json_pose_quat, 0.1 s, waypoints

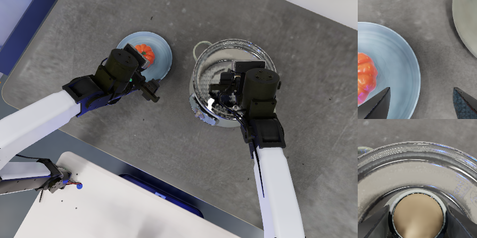R 485 -60 182, 68 33 -66, 44 -90 0, 46. L 393 162 126, 60 -21 -77, -33 -94 0, 50. Camera 205 -20 796, 16 8 -98, 43 -90 0
{"right": {"position": [0.485, -0.060, 0.182], "rotation": [0.092, -0.887, -0.203, -0.404], "gripper": 0.046}, "left": {"position": [0.393, 0.162, 0.126], "rotation": [0.058, 0.927, -0.158, 0.336], "gripper": 0.050}}

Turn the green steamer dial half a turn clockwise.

{"right": {"position": [0.484, -0.061, 0.179], "rotation": [0.090, -0.889, -0.206, -0.400], "gripper": 0.000}, "left": {"position": [0.370, 0.104, 0.138], "rotation": [0.076, 0.882, -0.147, 0.442]}}
